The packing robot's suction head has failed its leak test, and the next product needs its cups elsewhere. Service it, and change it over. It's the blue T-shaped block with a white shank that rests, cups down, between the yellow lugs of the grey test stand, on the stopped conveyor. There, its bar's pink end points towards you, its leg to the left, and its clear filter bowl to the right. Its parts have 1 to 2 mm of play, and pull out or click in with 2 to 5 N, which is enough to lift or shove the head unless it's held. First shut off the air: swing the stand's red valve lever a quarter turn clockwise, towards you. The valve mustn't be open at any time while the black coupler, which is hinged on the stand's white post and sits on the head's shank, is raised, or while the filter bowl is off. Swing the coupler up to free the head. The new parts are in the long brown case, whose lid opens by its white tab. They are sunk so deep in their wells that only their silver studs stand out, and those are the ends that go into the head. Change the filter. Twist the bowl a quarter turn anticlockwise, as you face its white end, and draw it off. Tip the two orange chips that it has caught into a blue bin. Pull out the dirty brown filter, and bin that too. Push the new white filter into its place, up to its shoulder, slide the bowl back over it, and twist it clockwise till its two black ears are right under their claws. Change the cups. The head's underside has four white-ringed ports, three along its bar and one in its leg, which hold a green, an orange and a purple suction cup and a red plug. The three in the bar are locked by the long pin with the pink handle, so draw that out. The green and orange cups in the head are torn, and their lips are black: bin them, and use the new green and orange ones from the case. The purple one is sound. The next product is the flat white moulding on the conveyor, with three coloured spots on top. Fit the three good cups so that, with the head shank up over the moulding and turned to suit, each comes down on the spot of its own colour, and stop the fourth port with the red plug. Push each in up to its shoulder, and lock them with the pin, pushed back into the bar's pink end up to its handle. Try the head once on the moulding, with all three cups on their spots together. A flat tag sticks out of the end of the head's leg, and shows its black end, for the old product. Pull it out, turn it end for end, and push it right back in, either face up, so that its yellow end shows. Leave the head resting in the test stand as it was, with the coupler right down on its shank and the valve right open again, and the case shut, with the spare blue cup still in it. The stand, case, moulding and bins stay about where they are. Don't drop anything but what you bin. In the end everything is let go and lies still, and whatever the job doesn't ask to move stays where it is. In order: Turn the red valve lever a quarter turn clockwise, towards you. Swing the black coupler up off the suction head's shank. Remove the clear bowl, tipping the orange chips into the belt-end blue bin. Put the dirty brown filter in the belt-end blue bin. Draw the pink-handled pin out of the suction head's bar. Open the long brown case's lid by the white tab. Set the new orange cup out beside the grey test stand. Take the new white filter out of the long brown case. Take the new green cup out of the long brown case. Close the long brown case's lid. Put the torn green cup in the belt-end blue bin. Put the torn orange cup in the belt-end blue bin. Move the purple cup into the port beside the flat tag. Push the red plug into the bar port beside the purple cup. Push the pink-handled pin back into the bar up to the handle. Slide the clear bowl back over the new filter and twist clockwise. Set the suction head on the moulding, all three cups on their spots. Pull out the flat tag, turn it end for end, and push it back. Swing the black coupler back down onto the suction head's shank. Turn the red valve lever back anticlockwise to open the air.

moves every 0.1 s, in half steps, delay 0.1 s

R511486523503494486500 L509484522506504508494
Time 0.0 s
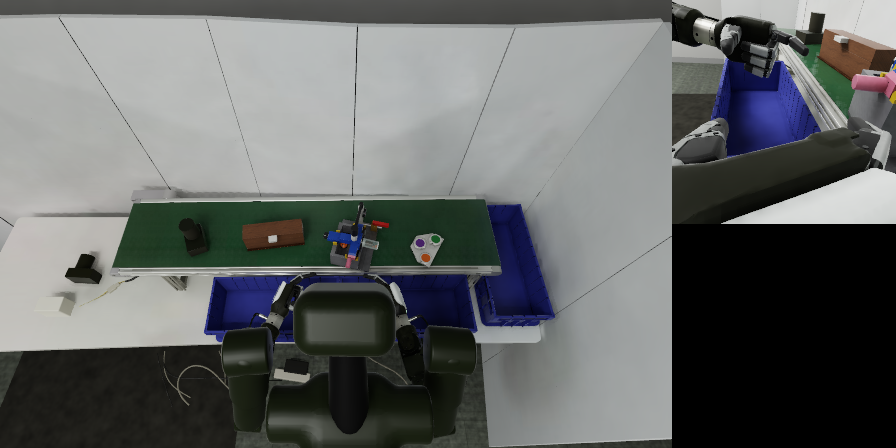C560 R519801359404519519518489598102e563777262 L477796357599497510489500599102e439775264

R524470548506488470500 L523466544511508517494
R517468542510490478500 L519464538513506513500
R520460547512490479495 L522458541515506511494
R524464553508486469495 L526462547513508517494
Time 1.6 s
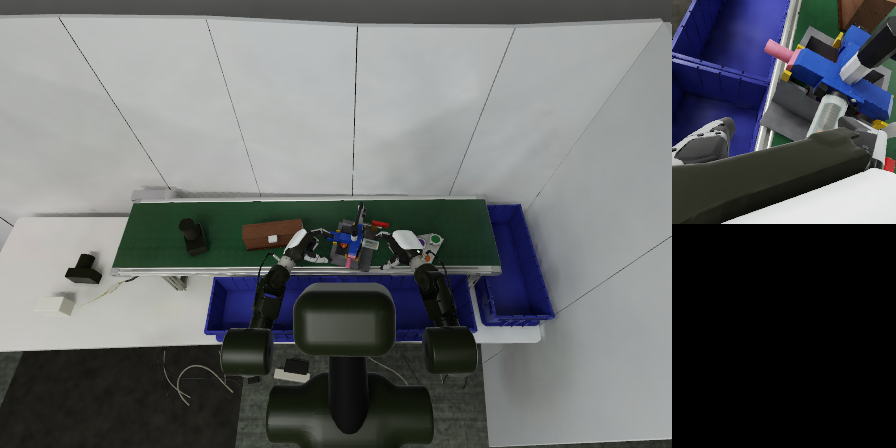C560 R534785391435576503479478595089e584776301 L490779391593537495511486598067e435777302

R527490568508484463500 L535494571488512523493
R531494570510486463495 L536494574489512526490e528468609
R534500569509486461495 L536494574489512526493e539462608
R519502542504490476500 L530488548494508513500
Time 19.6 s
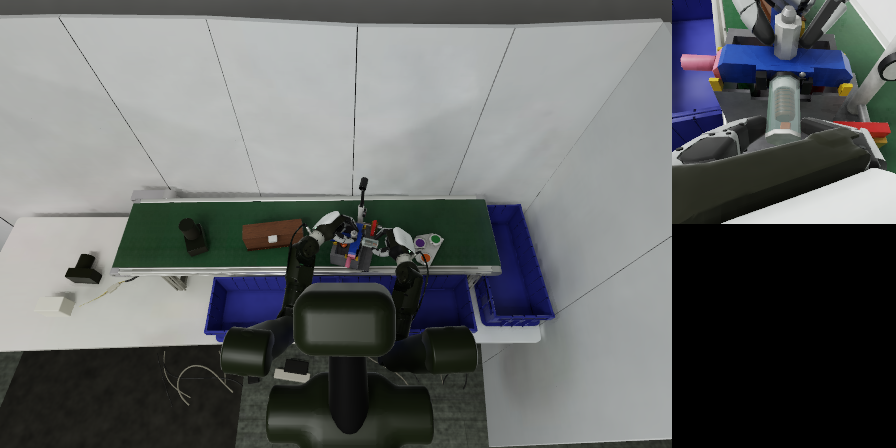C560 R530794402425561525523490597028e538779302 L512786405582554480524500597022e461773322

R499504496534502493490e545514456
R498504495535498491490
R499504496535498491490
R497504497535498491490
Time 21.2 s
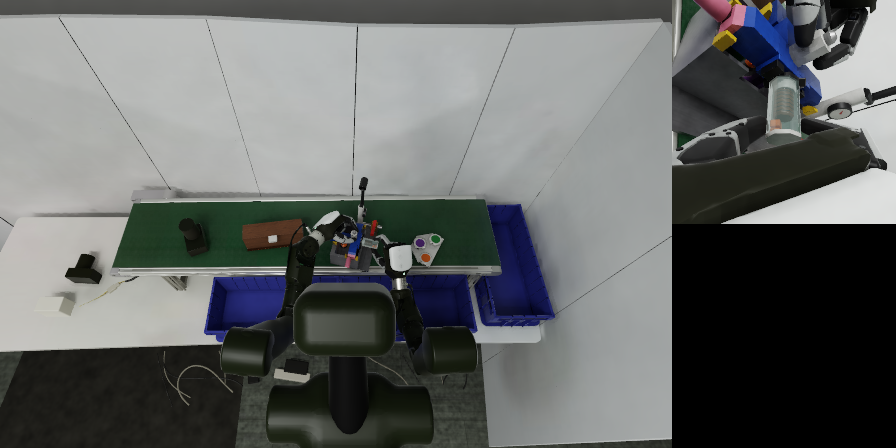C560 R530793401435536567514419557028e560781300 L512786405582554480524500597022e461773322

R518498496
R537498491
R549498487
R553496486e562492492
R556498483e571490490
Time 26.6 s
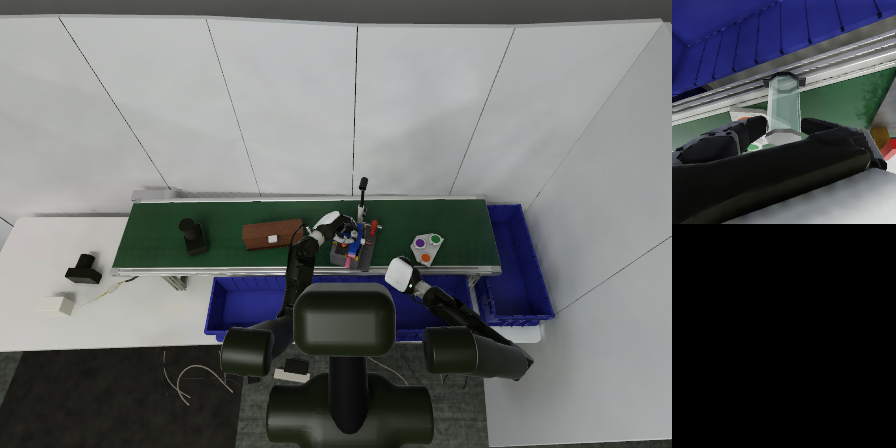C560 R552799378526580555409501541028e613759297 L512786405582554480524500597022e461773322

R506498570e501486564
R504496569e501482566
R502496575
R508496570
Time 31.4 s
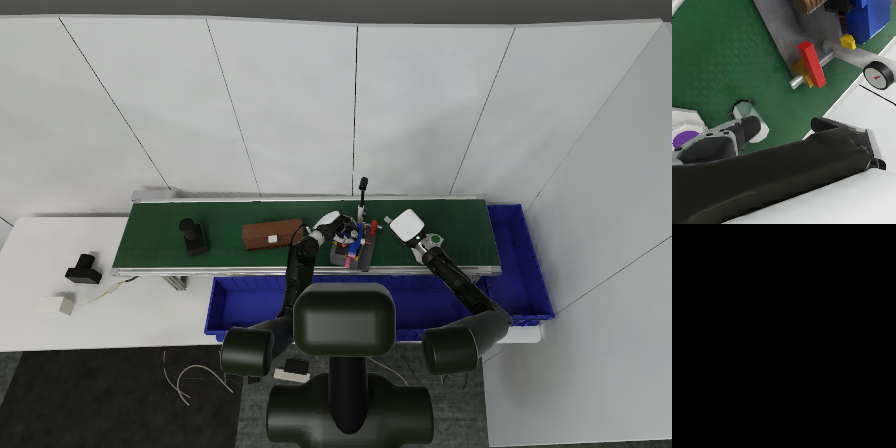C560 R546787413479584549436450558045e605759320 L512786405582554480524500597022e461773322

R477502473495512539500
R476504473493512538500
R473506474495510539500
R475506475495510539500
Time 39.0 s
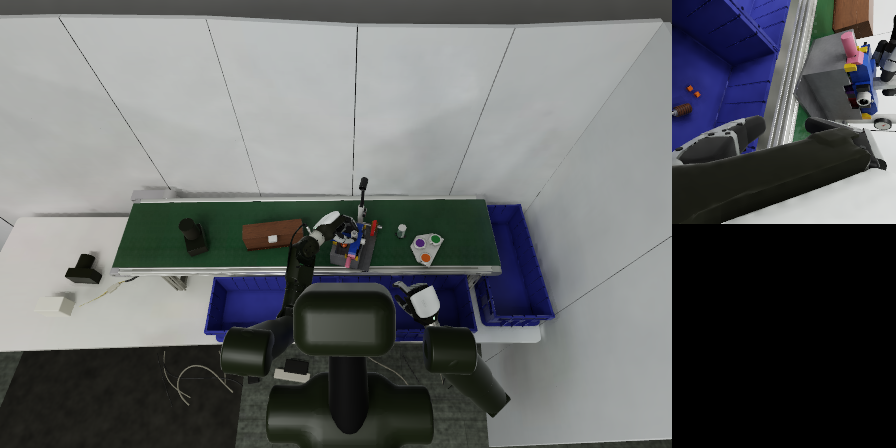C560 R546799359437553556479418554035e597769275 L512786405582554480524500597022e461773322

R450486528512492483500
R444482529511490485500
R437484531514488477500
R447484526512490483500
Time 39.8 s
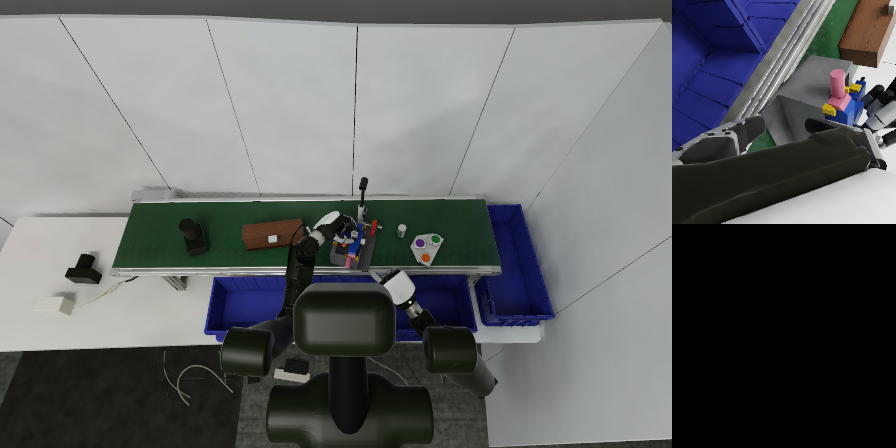C560 R527795370446560559451421535035e593773286 L512786405582554480524500597022e461773322

R438484532516488478500
R445486526512490483500
R448482529512490483500
R446484528513490481500
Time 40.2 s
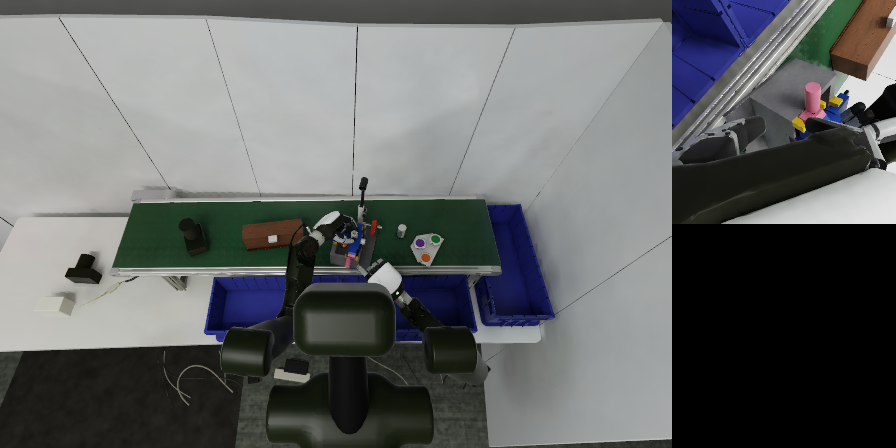C560 R517792375450561561439425525035e590775294 L512786405582554480524500597022e461773322

R447484526512490483500
R465486516507494492500
R478502516
R482514517
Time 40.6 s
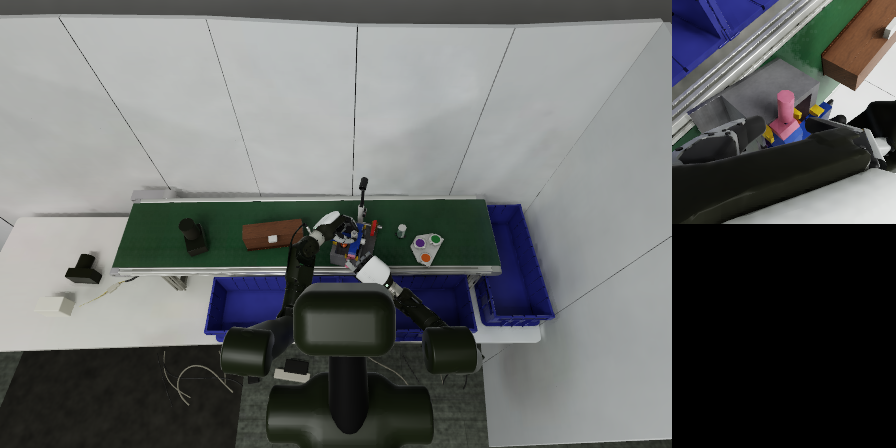C560 R510790380452562563432429518035e588775301 L512786405582554480524500597022e461773322

R482520515
R487510508
R489508507
R489508509
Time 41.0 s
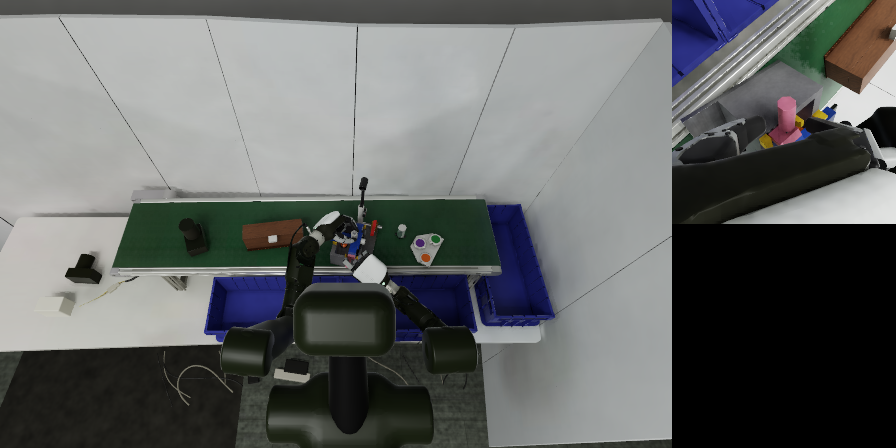C560 R508793382453562562431430518035e585776303 L512786405582554480524500597022e461773322

R489510509
R487510508
R487510508
R489508507
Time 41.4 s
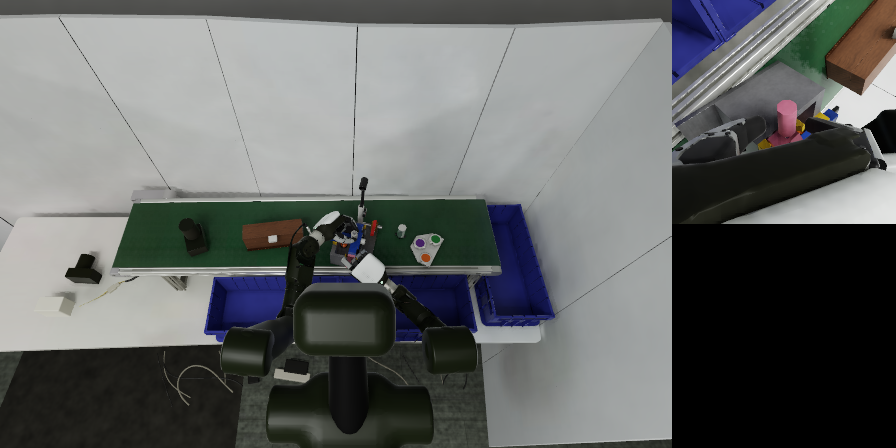C560 R507794384453562562431430518035e583776305 L512786405582554480524500597022e461773322

R492504504
R494502500
R494500500503500499466
R494500498503498499466
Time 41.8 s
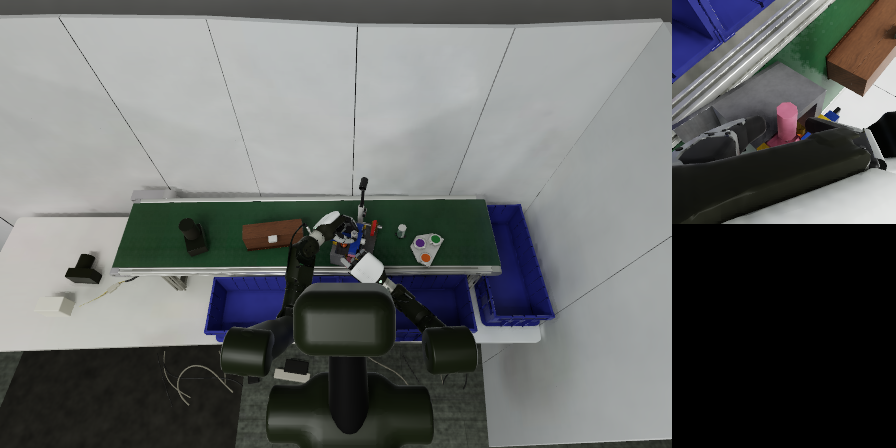C560 R506795385453562563431430518025e582776306 L512786405582554480524500597022e461773322

R494502498501498498491
R496502499501498498491
R496500499501500498491
hold
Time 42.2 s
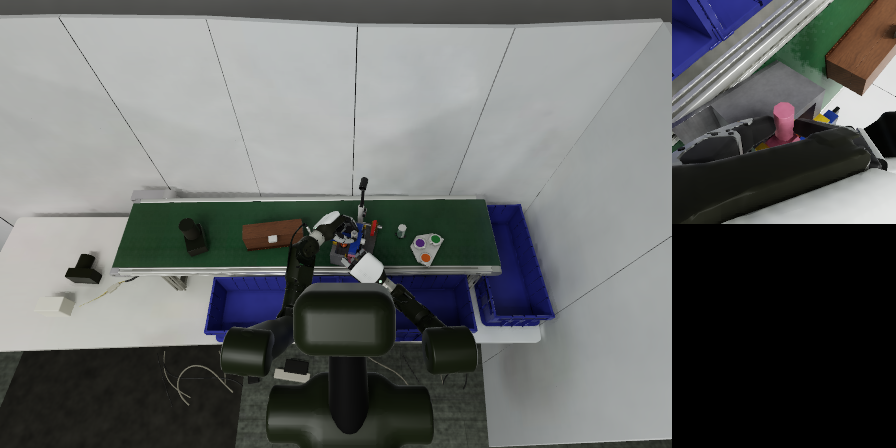C560 R506795385453562563431430518015e582776306 L512786405582554480524500597022e461773322

hold
hold
hold
R495502484
R491502465
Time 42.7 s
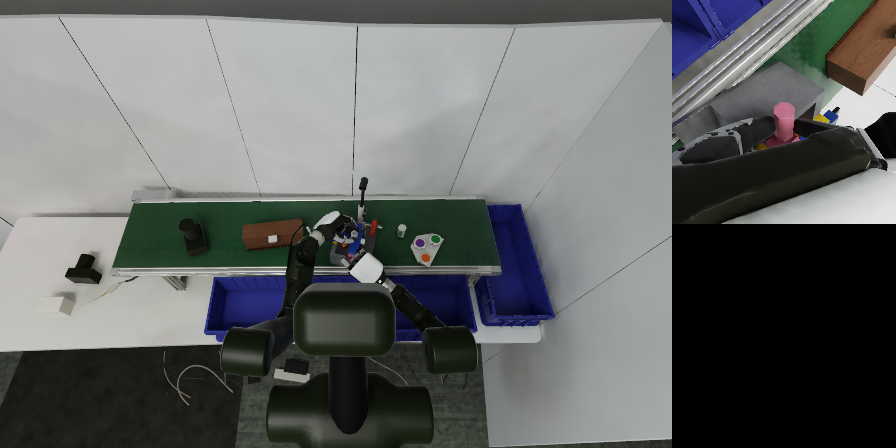C560 R506795385454562563431430518015e582777306 L512786405582554480524500597022e461773322

R486498449
R483498439
R481498430
R480498423
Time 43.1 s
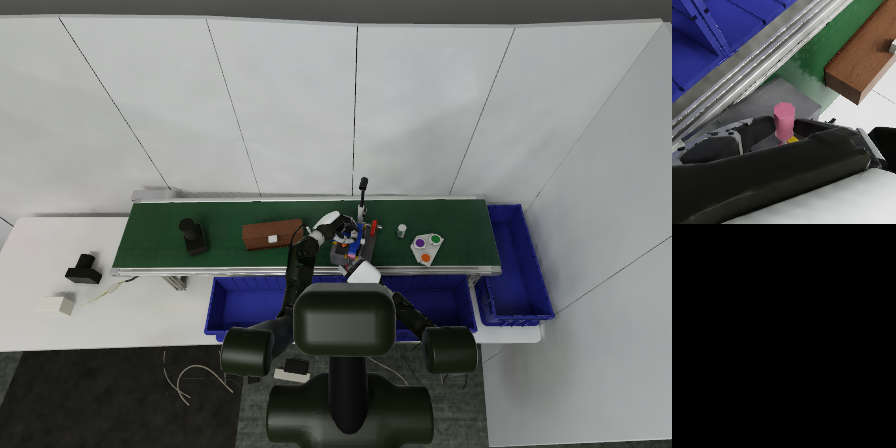C560 R503795376455562564430431517015e582777299 L512786405582554480524500597022e461773322

R485498444
R487498445e484506442
R486500436e481504430
R487496445
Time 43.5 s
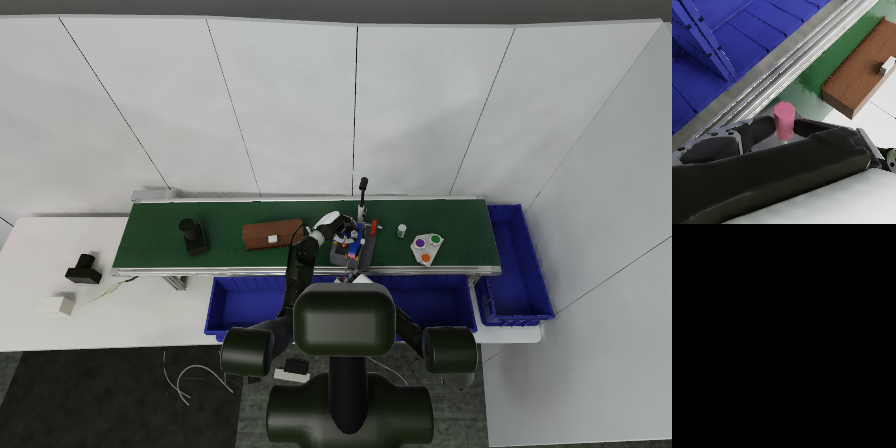C560 R500796365455562564429431517015e581778290 L512786405582554480524500597022e461773322

R488496443
R488498435
R489496446
R511472474496498499491e508492463
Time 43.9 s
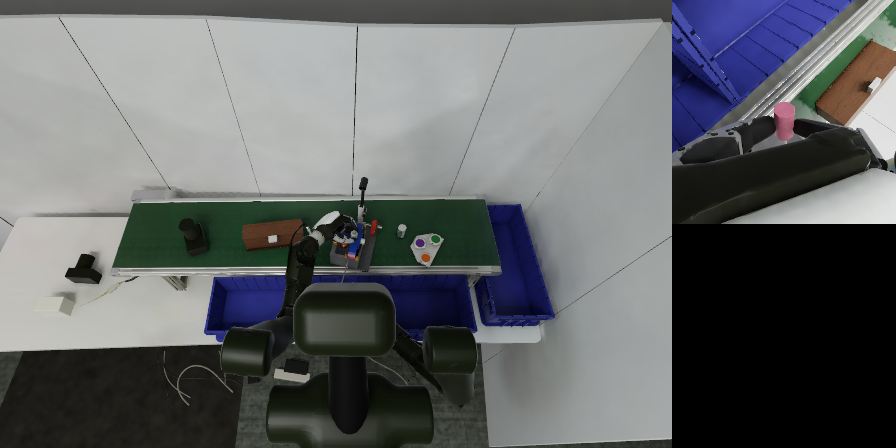C560 R497795353453562563430431516015e579778280 L512786405582554480524500597022e461773322

R532446498496498492491e532486479
R542426512501500492491
R547428512501498490491 L500500500500500500526
R545428509499496489491 L500500500500500500526
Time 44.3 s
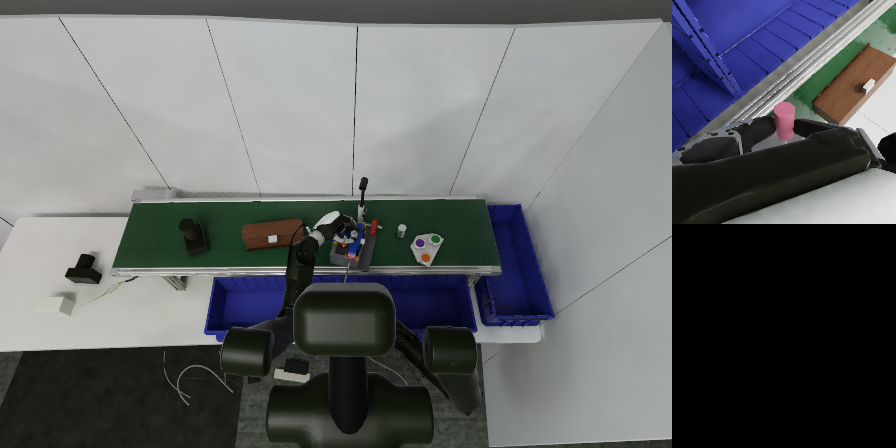C560 R500787351455566560426435517015e584776276 L512786405582554480524500597022e461773322

R535448510501498492491 L500500500500500500514
R534462518503498492491 L486478504500500500506
R542474525498496489491 L470456507
R553484541499496485491 L451456509507494504500
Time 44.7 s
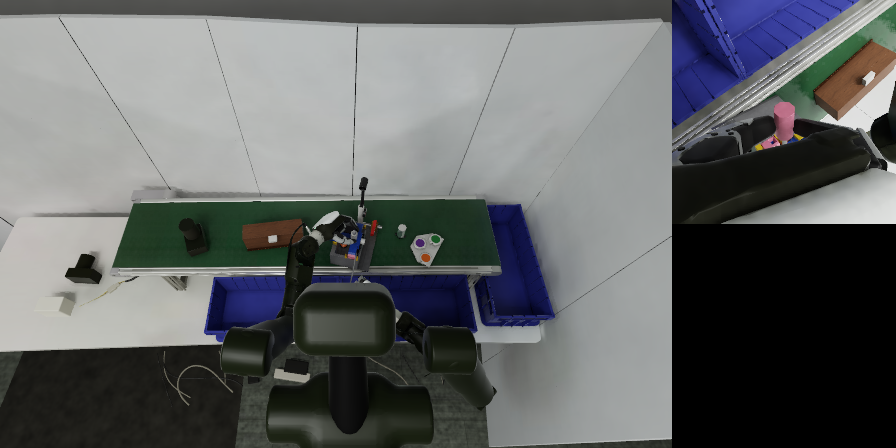C560 R506779353458570558421440516015e592773280 L511785405582553479524502597034e460773322

R560494554499496483491e570462574 L441462512516490508500
R556512559499496483491e566458579 L440486503520488511505
R555524563500496481491 L436506495521486512505
R546528556499496485491 L441514493520488511505
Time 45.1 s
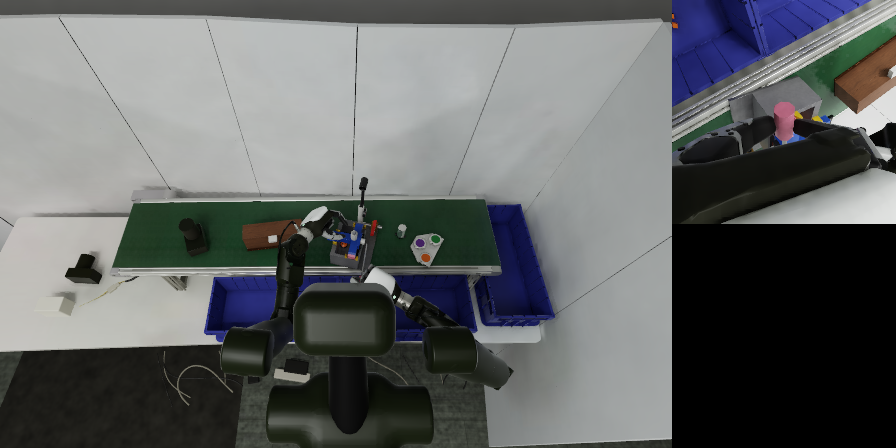C560 R516779362465576555415450514015e603767292 L500780407580559490517494598035e456774320

R543528555498496487491 L446514492517488512505
R542534557498496487491e530466561 L448512493519488513505e490512461
R543536559498496487491e529464565 L448510493520490511500
R534524543499498489491 L464508494513492506500
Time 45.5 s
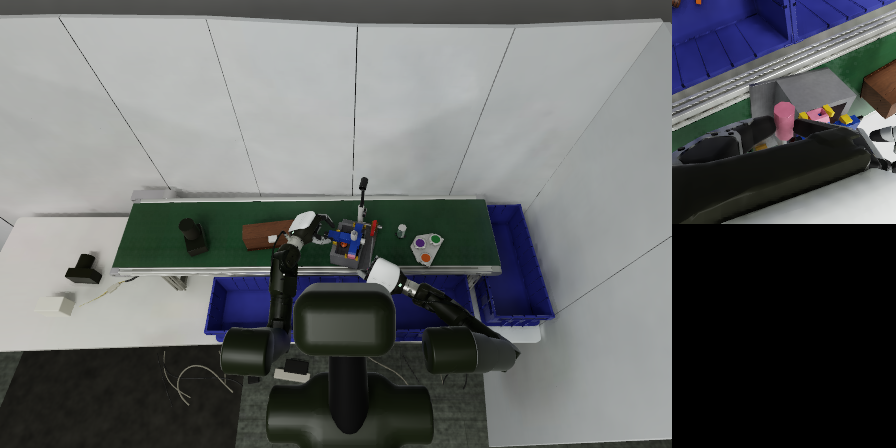C560 R523787371470580552410458512015e608762302 L490783406576565504510482598036e453776313

R534526543499498491491 L458510494514492509505
R534532548499496491491 L451508494519490513505
R541538554498498489491e510470556 L443510493521488513500
R542536557498498489491e509466560 L444514491519488513505
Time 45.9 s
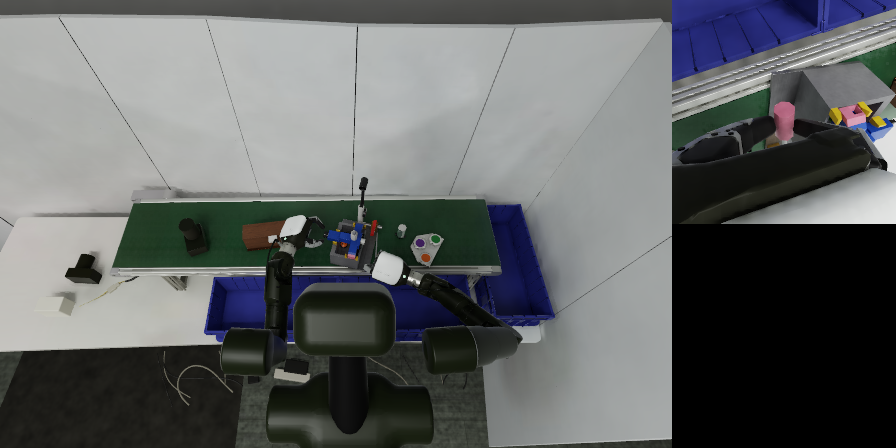C560 R529794379474582551407465510015e610759310 L481785405570569517504472596037e450778307

R543536559498496487491 L444516491519488513505
R541534558498498489491 L446514492519488513500
R540534556498498489491 L442516491519488513505
R540536556498498489491e489476557 L440518490518486515505
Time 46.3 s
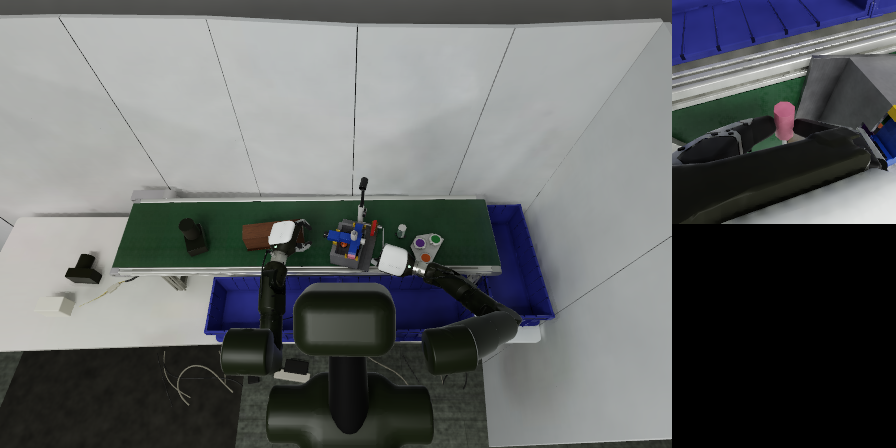C560 R537802389481585548404474508015e610754321 L470786405562571534498459591039e447779300

R533532551499498489491e487476557 L444518491516488514500
R523532537500500494491 L442520491519488513505e467500472
R512534525 L435520493523486514505e462498474
R504526512 L450520491514490513500
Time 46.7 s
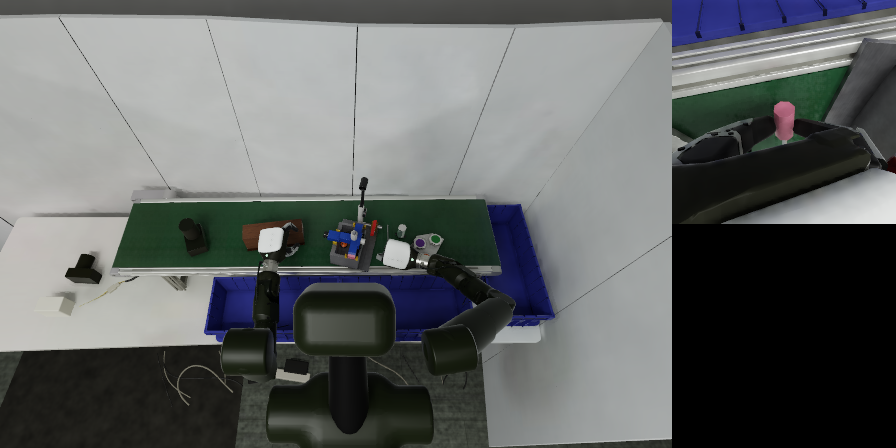C560 R542810397485587547402480506015e607752329 L457789404551570550492445583040e443779295

R504512506 L455522491513490513505
R503498503e502488511 L454514493517490512505
R503494503e506486513 L454514493516490510500
R503496503 L470512494508494507500e474496495
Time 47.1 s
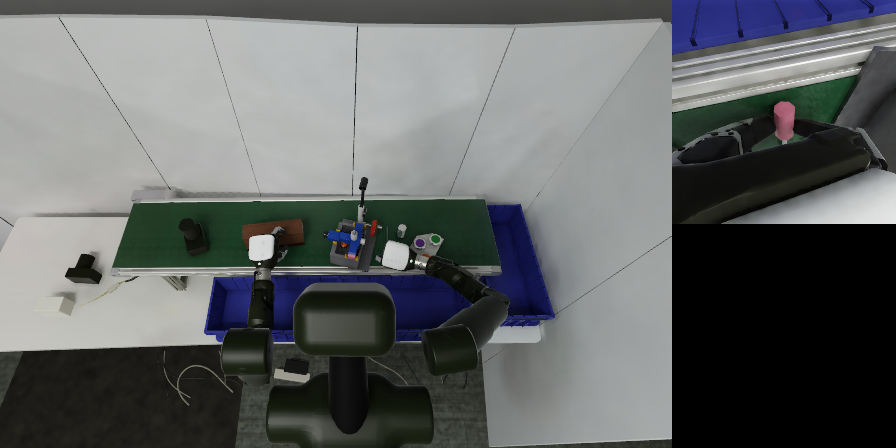C560 R542813397485587547402480507015e605753330 L449792403541568561491436577041e440779292

R506492506 L478508497507496504505e473496499
R504492506 L479506499508498507505
R503496503 L477506499508496507500
R501496503 L481506500507496504500
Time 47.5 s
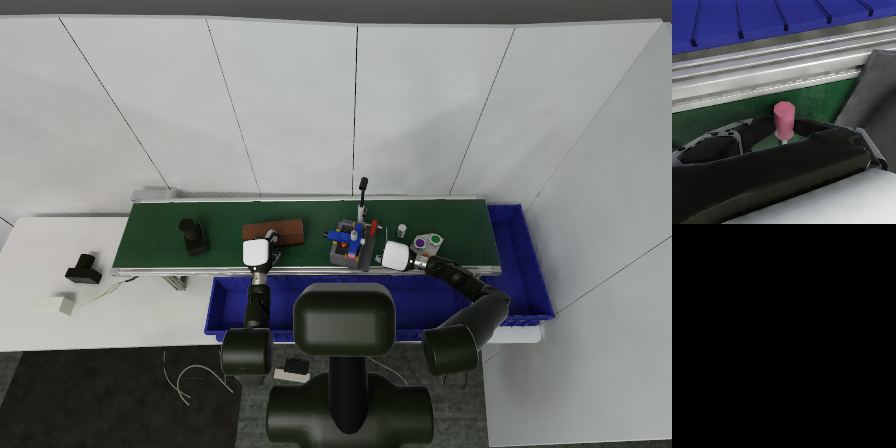C560 R541813396485587547402480506015e605752331 L442794402535565568490431572042e436778292

L485502499505498504500
L485502499505498504500
Re503490510 L485498501507498504500
Re502490511 L487500502507498504500e484496505
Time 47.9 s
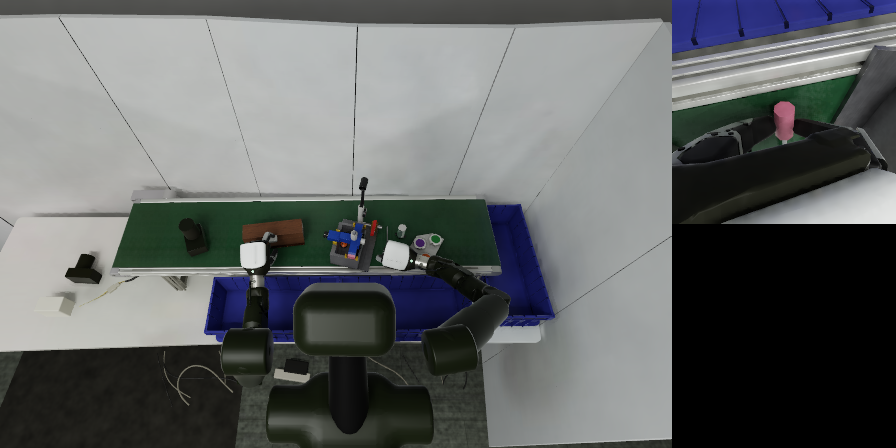C560 R542813397484587547402479507015e605752331 L438796402531564571490428569042e435778292

L491498501506498502500e484496505
hold
L501496503
L503494503
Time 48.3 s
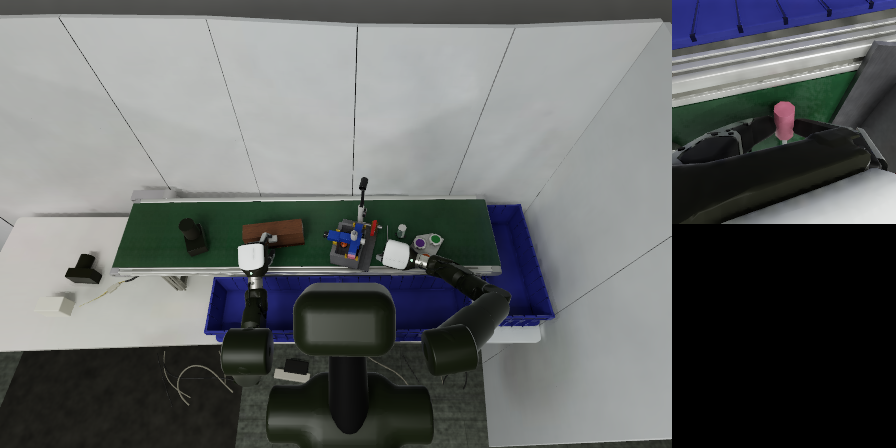C560 R542813397485587547402479506015e605751332 L436796402529562573490427567042e433778292

L501496503
L501496503
L501494503
L501494503
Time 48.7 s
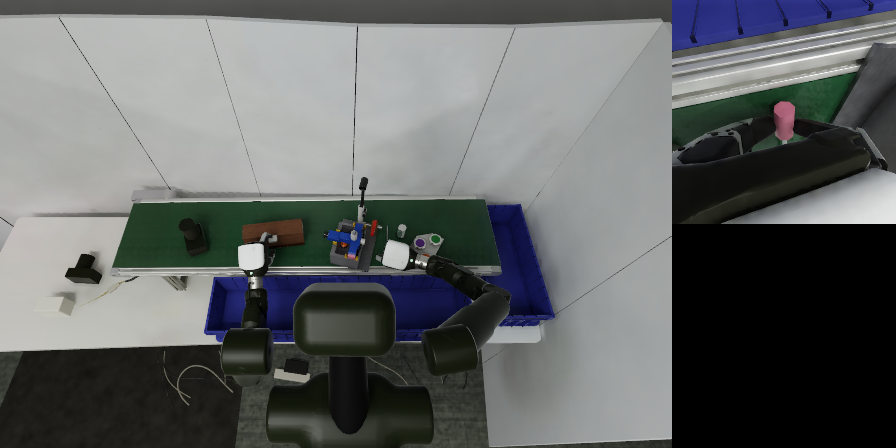C560 R542813397485587547402479506015e605750332 L436796402529562573490426567042e433778292

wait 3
R500504500
R500510500
R500514500
R502516501
R497516497
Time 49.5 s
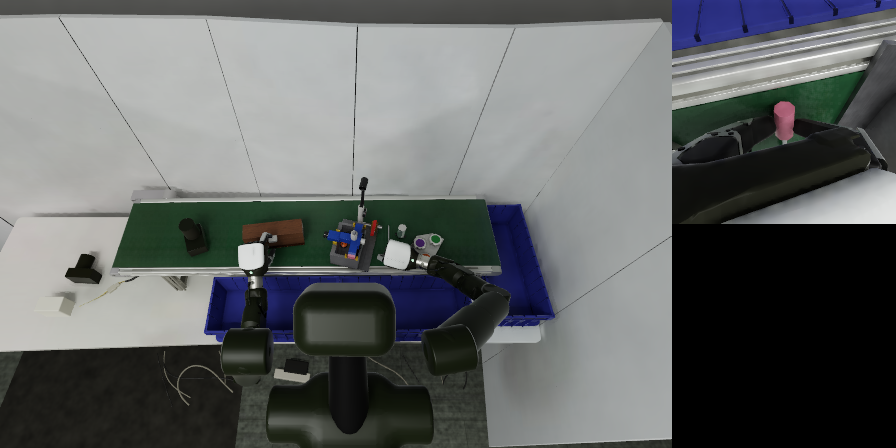C560 R543814398485587547402479507015e605751333 L436796402529562573490426567042e433778293

R497516497
R497516497
R499518497
R501516496
